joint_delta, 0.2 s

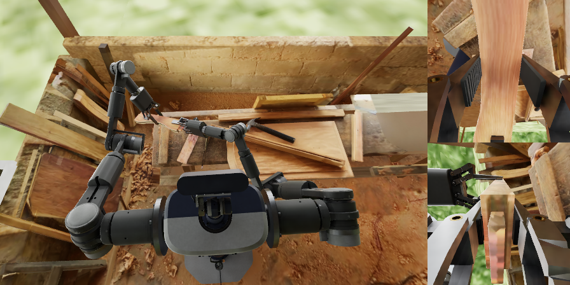R joints -72 108 66 -99 24 67 59, 522 172 248, 49 77 -42, -22 -36 -91, 21. L joints -152 -93 103 -53 -38 120 -84, 589 274 197, -22 -35 -91, 85 -52 -1, 42. Camera -110 -4 1253, 45 -1 -89, -6 -100 -2

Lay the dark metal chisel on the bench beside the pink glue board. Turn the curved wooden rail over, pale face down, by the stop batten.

R505495494500502498508479 L499499500503500499501488
